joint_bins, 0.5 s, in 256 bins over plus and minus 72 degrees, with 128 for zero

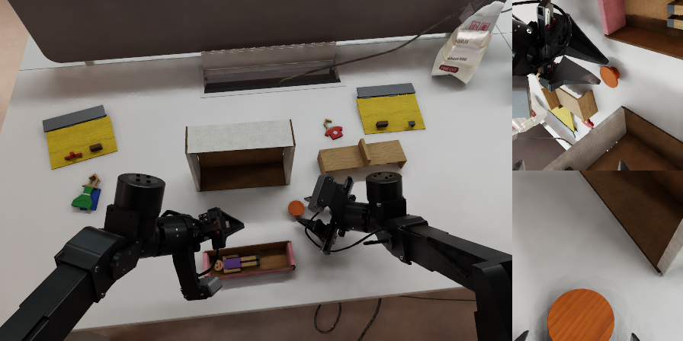R joints 7 122 67 12 -44 -35, 469 -121 23, 41 76 -50, 88 -47 0, 50. L joints -21 100 77 -24 35 148, 386 39 160, 26 -75 -61, 17 65 -74, 45. Camera 155 7 756, 50 -3 -87, -8 -100 0

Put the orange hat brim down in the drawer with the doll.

130 132 130 131 130 130 143 128 128 128 128 128 128 131
